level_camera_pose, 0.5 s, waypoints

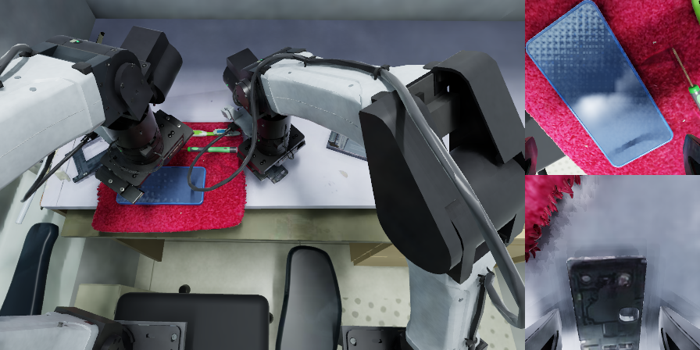R 12 555 269, 0 100 -1, 74 1 67, 62. L -183 468 221, -14 99 8, 54 1 84, 92. Camera 569, -1 91 41, 100 1 0
R503639317500600499574501567062 L454617305486599508554501584092

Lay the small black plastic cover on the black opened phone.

R503640317500600498574501567028
